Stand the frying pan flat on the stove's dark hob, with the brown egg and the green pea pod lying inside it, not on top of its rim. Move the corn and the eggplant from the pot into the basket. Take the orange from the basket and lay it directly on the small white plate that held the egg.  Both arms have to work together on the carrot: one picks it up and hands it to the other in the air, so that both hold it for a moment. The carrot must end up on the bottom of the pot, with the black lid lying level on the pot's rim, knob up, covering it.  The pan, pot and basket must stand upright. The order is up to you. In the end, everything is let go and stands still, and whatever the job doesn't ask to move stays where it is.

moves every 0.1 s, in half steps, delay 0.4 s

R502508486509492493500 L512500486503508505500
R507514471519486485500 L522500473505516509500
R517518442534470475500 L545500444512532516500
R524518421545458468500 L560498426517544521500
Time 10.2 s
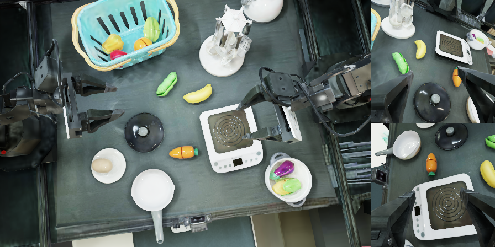C582 R531637269424559475490528596063 L464632282590540518533464413063

R543518407552448461493 L572504402524558528495
R555516405555444458493 L574508386527566533495
R571508410555440458494 L567516377531572535495
R582500413553438460500 L560518376533574533500
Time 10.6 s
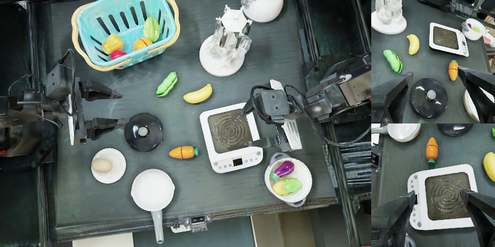C582 R535643262438575478479511597063 L469635274587548506522471407063

R595492421551438459500 L549522380534574531500
R602484427549436459500 L540526383534572529500
R600478439544440462495 L529532387536572530494
R597474448542444466495 L523532392538572528494
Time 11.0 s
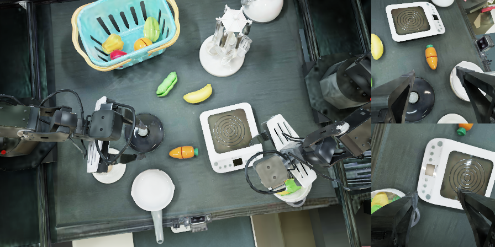C582 R547648247467594492445488583055 L480639253571568482484490402057

R575472461530456474500 L516536397538572528494
R557474472521466481500 L509538400538572528500
R529480482508484489500 L500540407538570526495
R510484487501492496500 L497540413540570526500
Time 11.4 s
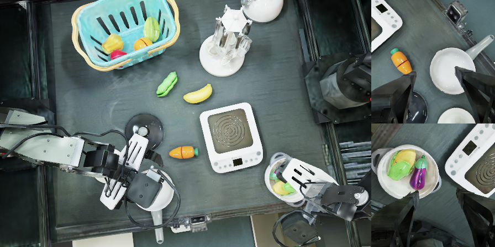C582 R565647237490599514416484551050 L484648232543586473443502418051

R501488492 L494534422539566524500
R499486492 L491532430537560522500
R500484490 L494518446528546514500
R499486492 L496508461521534511500
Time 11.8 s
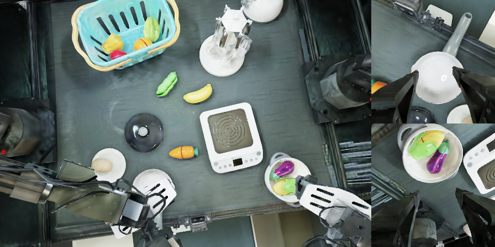C582 R572645235497597524408488538050 L483659216514598483413505452046

R499488494 L503492478510518503500
R501490496 L508482489500506498500
R501492496 L511476496497502495500
R500494498 L512476498497500495500
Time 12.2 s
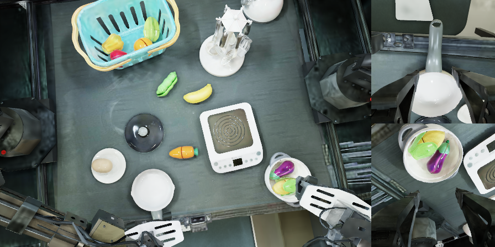C582 R572645234497597524408488537050 L479667206498600502402498482045

L513476496497500495500
L513476496497500495500
L510480498
L508484499
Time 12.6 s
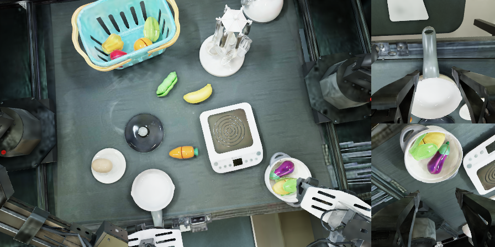C582 R572644234496597523408488537050 L479668205496600504401497485045

L504486501
L504488501
L504492501
hold
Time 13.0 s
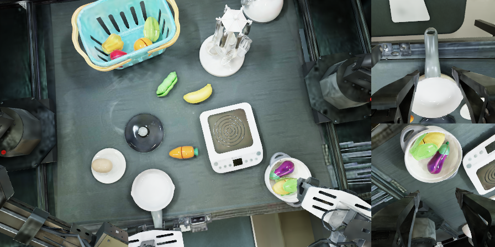C582 R572643234496597522408488537050 L480667204497600504401498485045

hold
hold
hold
hold
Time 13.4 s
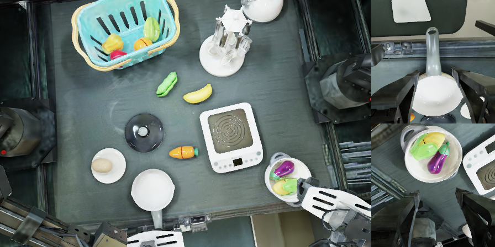C582 R572643234496597522408488537050 L480665205498600503401499485045

L501522508
L502544516502498502500
L499560518
L496572516503500507500
L491570509503502507500
L489566508503502505500
L490542498
L493522493502502502500
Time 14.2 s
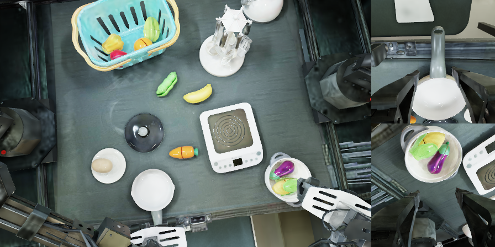C582 R572643234496597522408488537050 L482670206500600502401500484045

L493514495
L492514497
L494514497
L492516497
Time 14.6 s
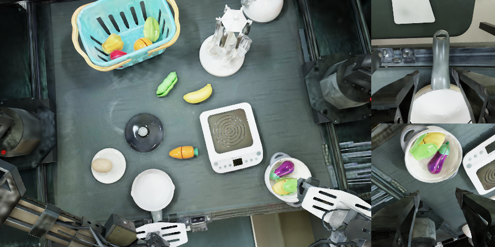C582 R572643234496597522408488537050 L482675206499600502401500485045

L492514497
L494512497
L496508497
L496506497
L496502497
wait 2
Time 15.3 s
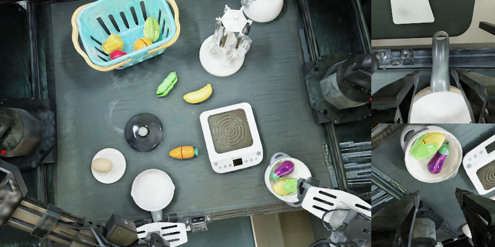C582 R572643234496597522408488537050 L482677206499600503401499485045

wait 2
L500500500500500500460
L500500502500500500460
L500500502500500500469
L500500502500500500474
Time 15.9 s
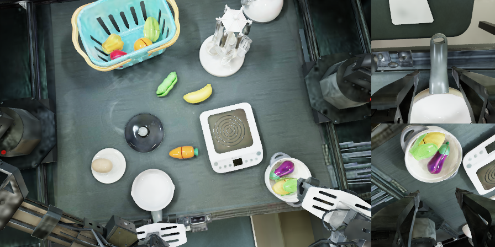C582 R572643234496597522408488537050 L482677205499600503401499486045

L500500500500500500474
L500500502500500500474
hold
hold
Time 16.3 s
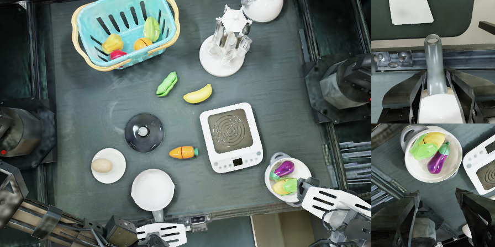C582 R572643234496597522408488537050 L482677205499600503401499486026

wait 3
L502474498
L502450500498500498490
L506420503496506497490
L516400504495514495490
L543408537494528497490
L568426571496538497490
L587452602498538500490
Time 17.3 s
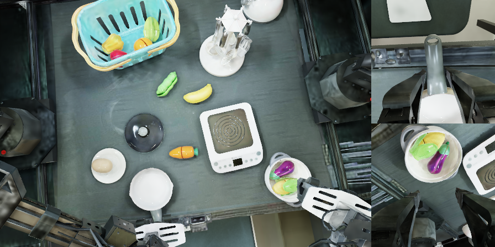C582 R572643234496597522408488537050 L481673206498600503401498487026

L594466612498536500490
L594474612498538502490
L593476609496542501490
L593474607496542499490
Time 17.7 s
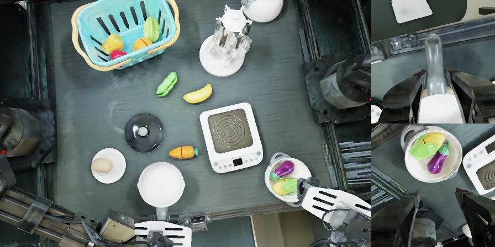C582 R572643234496597522408488537050 L488661215498600502401498511026

L593472607496540499490
L586484600496540499490
L577500593496540499490
L551516560496532499490
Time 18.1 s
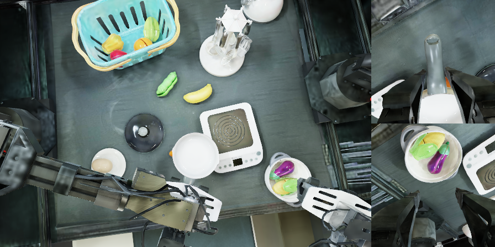C582 R572643234496597522408488537050 L504657234498600501408498538026

L527528533498526500490
L513516510498516498490
L508504499498508498490
hold
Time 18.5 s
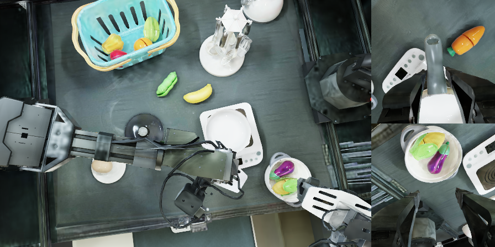C582 R572643234496597522408488537050 L517658250498600500420498560026

hold
hold
hold
hold
